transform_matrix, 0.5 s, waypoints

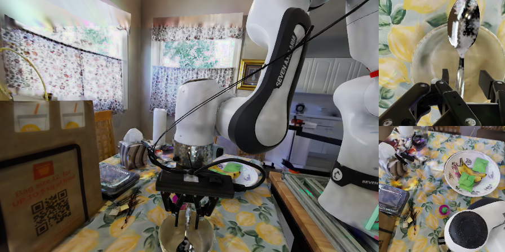R 456 138 99, 1 0 -100, 99 13 1, 45. Camera 413 462 414, 16 -97 -20, -98 -18 8
matrix: -0.128 0.992 0.013 0.456 0.992 0.128 -0.003 0.138 -0.005 0.012 -1.000 0.099; gripper: 0.045

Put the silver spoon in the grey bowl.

matrix: -0.132 0.991 0.004 0.452 0.991 0.132 -0.001 0.136 -0.001 0.004 -1.000 0.205
